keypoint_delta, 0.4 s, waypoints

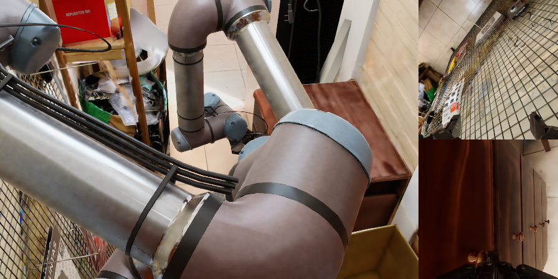R 171 1175 1127, 57 82 7, -81 58 -9, 0. L -412 470 605, -36 88 32, -66 0 -75, 88. Camera 1075, 0 70 71, 100 0 0

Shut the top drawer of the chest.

R468474496534476502468524495
